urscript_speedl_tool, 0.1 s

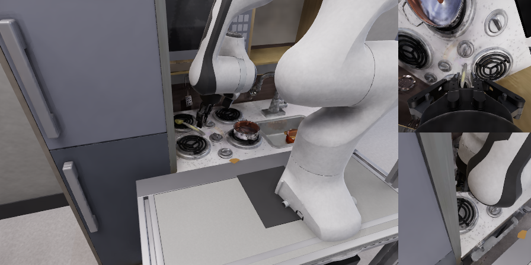R 12 454 735, -23 96 17, -41 7 -91, 30. Camera 588, 0 57 82, 100 0 0

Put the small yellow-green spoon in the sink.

speedl(in_tool([-0.009, -0.004, 0.029, 0.02, -0.03, 0.05]), a=5)
rq_move(165)
